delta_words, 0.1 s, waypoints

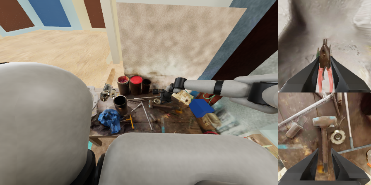R 201 539 413, -19 98 3, 15 0 99, 36. L -435 517 384, -3 98 19, 100 2 7, 30. Base. Camera 614, 2 73 69, 100 -3 0

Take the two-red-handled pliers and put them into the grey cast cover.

R near 1 tipleft 1 close 1 L left 1 down 3 away 3 tipaway 0 close 30 B500500500
